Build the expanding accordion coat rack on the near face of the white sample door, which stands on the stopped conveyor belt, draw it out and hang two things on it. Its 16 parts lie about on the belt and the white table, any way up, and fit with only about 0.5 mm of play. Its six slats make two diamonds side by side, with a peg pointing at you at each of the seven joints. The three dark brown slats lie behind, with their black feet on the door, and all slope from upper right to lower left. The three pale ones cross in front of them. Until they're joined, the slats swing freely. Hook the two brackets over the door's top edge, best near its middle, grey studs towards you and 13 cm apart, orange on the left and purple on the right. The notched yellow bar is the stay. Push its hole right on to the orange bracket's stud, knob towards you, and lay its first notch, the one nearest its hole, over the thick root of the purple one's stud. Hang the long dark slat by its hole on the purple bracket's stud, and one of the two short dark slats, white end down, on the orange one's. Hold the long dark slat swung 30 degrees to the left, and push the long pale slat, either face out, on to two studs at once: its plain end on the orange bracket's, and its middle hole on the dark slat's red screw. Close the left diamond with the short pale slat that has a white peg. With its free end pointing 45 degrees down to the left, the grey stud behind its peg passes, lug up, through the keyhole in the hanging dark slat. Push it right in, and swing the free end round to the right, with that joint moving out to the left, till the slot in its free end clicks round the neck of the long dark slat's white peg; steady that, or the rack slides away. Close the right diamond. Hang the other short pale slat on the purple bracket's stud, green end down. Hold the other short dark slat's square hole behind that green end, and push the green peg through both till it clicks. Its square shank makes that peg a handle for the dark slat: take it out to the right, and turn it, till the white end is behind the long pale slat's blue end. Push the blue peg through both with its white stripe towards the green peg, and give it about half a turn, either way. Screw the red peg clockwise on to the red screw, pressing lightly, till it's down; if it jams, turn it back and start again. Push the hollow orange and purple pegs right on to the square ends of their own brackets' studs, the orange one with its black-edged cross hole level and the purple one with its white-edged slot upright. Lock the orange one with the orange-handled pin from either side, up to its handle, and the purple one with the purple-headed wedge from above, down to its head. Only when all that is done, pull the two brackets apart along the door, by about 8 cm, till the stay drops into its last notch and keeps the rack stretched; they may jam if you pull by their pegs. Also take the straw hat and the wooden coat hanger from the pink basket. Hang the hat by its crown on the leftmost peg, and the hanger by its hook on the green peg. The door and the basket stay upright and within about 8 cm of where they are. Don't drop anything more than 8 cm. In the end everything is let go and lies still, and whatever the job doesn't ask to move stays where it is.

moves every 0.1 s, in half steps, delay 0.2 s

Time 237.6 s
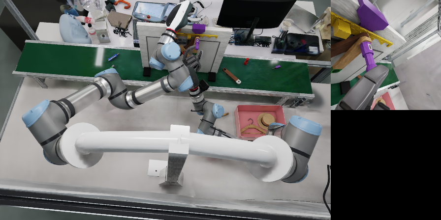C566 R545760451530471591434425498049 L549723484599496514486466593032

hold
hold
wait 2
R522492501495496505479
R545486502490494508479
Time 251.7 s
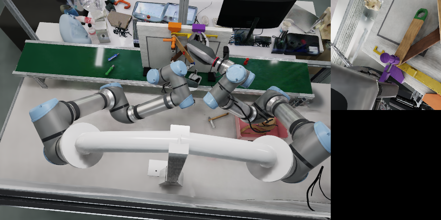C566 R545746468513531594401500514013 L544801452520517596558578474033

R499504498
hold
hold
hold
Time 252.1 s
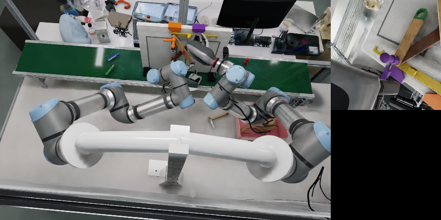C566 R545747468513531594401500514013 L545801452520517596558578474033

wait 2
R498502500
R498504500
R498512500
R500516500
R498520500
R500518500
R498516500
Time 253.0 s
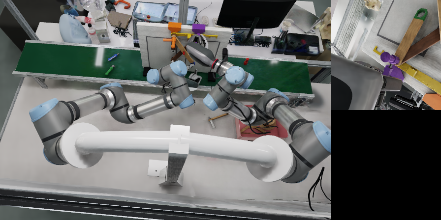C566 R545750468513531594401500514013 L545801452520517596558578474033

R500510500
R498506500
hold
hold
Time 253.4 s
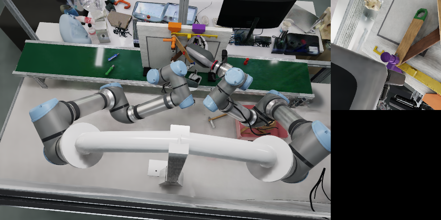C566 R545752468514531594401500514013 L545801452520517596558578474033

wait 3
R500500500500498500527
R500500500500500500527
R500500500500500500517
R502496500502502500505
hold
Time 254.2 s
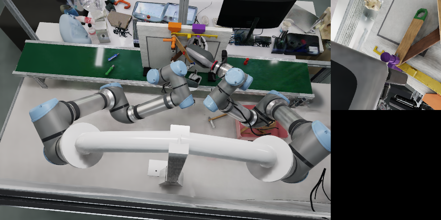C566 R545752468513531594401500514027 L545801452520517596558578474033

hold
hold
hold
hold
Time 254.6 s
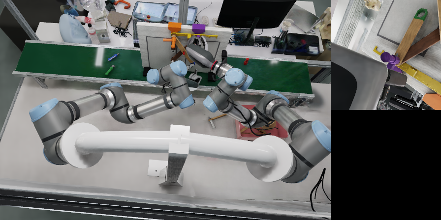C566 R545752467513530594401500514027 L545801452520517596558578474033

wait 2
R499498494
R499496487
R496490466
R490482448
R488480444
R492482455
R495488476
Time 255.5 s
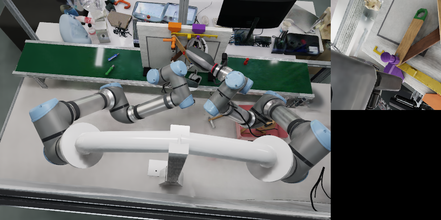C566 R544750460514530594401500514027 L545801452520517596558578474033

R496492489
hold
hold
hold
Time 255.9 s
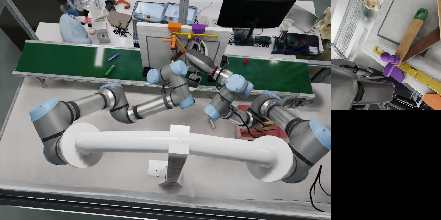C566 R543749457513530594401500514027 L545801452520517596558578474033

R516486493510502500500
R532474487520506503500
R576478473535518500500
R609492466544528498500
R633530467543536492500
R633560476538538488500
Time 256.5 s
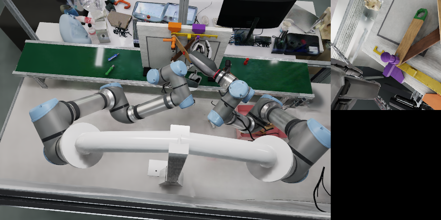C566 R554745453522512597403496523027 L545801452520517596558578474033

R620592487528540484500
R612604493526538484500
R602618503519536480500
R599624507515534479500
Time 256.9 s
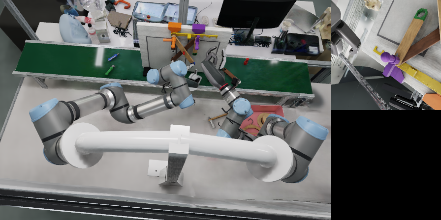C566 R576758450545490589411497545027 L545801452520517596558578474033

R593628507509532469500
R591628505507530461500
R588630500501530445500
R585630495497530434500
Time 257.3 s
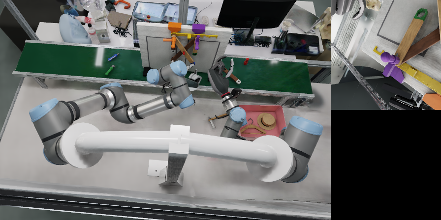C566 R594780451558474577422508562027 L545801452520517596558578474033

R576624489492528420500
R569618485489526413500
R552602481485522408500
R542592479483520408500
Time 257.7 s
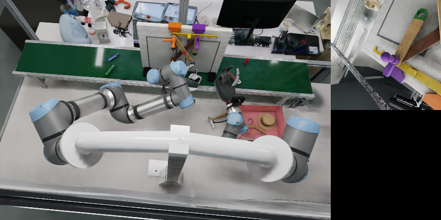C566 R608802449553450568446541573027 L545801452520517596558578474033

R530580476479514407500
R524576475479512407500
R515568473477508406500
R511564472477506406500
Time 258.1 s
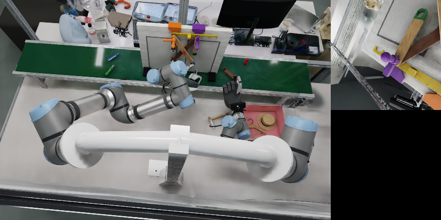C566 R614818445525434571487571570027 L545801452520517596558578474033

R503560470472504407500
R501558469472504407500
R498554467470502407500
R496552464468498408500
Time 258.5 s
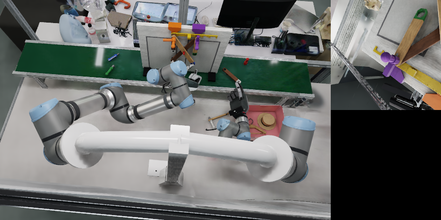C566 R615829440490443581533575557027 L545801452520517596558578474033

R493548459466498410500
R492548457466496410500
R489544452464496409500
R487542452463494411500
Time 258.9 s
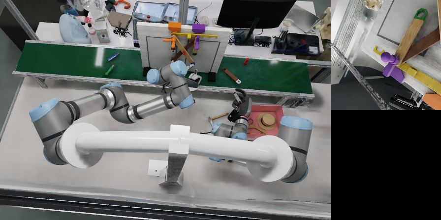C566 R614838433464474590571554544027 L545801452520517596558578474033

R480542446461496413500
R476546443461494413500
R464556434458492414500
R457568430458492418500
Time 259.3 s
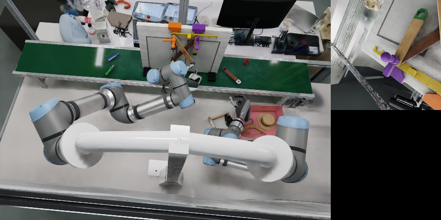C566 R610846423459519589591518538027 L545801452520517596558578474033

R445590428462492436500
R441604429466492451500
R441622435476492478500
R444628442483492494500
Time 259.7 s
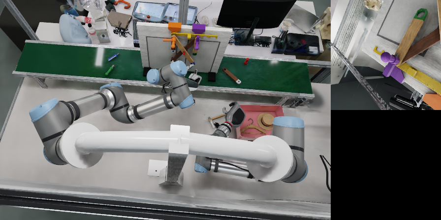C566 R601861411470555578590488543027 L545801452520517596558578474033

R450636449491494512500
R452636452493494519500
R465608465497496520500
R473580473498498516500
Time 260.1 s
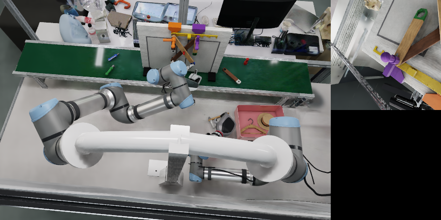C566 R592884401466561572588493548027 L545801452520517596558578474033

R488538489500500508500
R495518495
hold
hold
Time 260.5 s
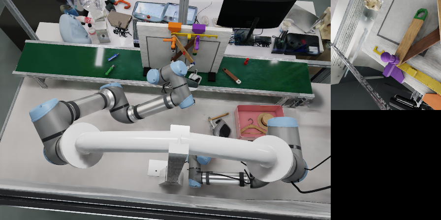C566 R588894398461558571587499548027 L545801452520517596558578474033

hold
R499510504
R498520508
R498530510
R496534509
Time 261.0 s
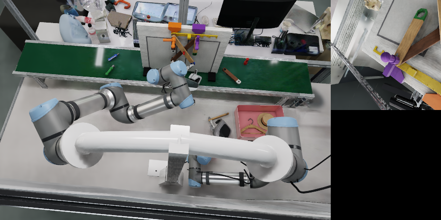C566 R588896398461558571588499548028 L545801452520517596558578474034

R496530507
R496524507
R499510504
R499504504
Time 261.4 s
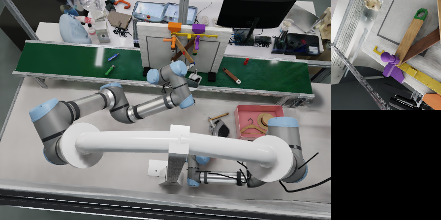C566 R588901399461558571588499548028 L545801452520517596558578474034

hold
hold
R500500500500500500488
R500500500500500500488
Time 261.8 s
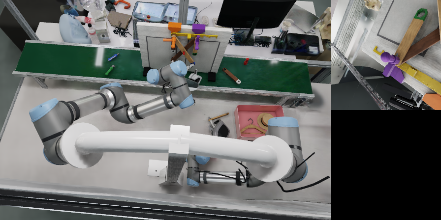C566 R588902400461558571588499548028 L545801452520517596558578474034

R500502500500500500495
hold
R500504500
hold
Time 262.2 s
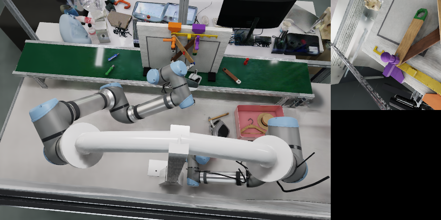C566 R588902400461558571588499548019 L545801452520517596558578474034

hold
hold
hold
hold
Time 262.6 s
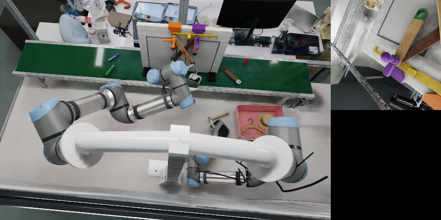C566 R588903400461558571588499548019 L545801452520517596558578474034

R500500500500500500482
R500500500500500500482
R500500500500500500491
R500500500500500500491
R500500500500500500491
